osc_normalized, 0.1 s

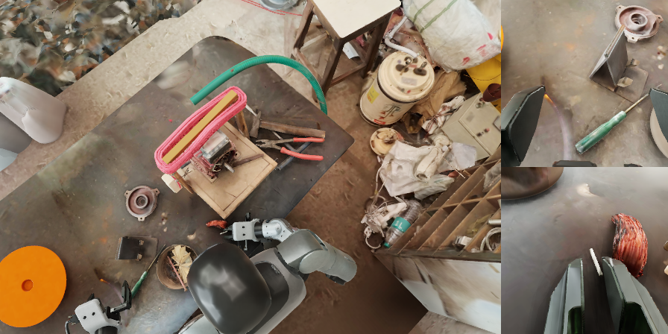R 156 -28 8, 53 71 -46, 81 -59 1, 14. L 223 288 141, 76 -28 -59, -32 -95 3, 82. Camera 66 -58 1008, 20 -15 -97, -64 -77 -1

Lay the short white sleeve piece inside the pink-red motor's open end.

[0.000, 0.000, 0.000, 0.000, 0.000, 0.000, 0.84, 0.000, 0.000, 0.000, 0.000, 0.000, 0.000, -1.00]
